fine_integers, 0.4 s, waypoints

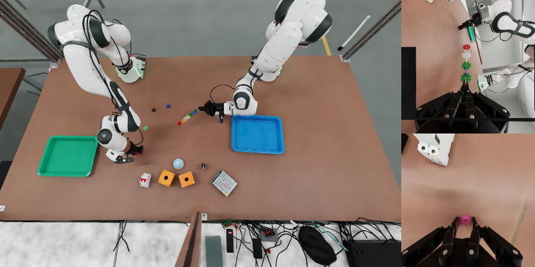R 611 -398 13, 0 0 -100, 19 -98 0, 39. L 340 13 106, -17 -94 -30, -29 -24 92, 2. Camera 848 29 1043, -34 -1 -94, 0 100 -1
61103,-39816,1337,31242,3033,17,3873,34038,1263,10554,18342,-3981,450,198

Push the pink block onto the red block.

61295,-39723,889,31263,3086,14,3819,34045,1258,10578,18352,-3985,457,0
